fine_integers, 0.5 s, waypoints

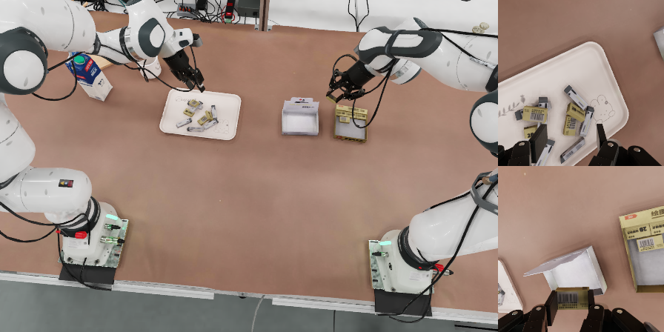R 507 -273 162, -5 42 -91, -31 -87 -39, 38. L 508 235 144, -13 -39 -91, -43 -80 41, 58. Camera -210 -8 1085, 41 2 -91, 9 -100 2
50749,-27304,16153,-26831,4117,1677,3834,50786,23505,14440,26382,-6461,-463,5806

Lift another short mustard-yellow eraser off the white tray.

48617,-34290,12013,-30051,2291,564,0,47662,27766,9376,29862,-6492,173,5793
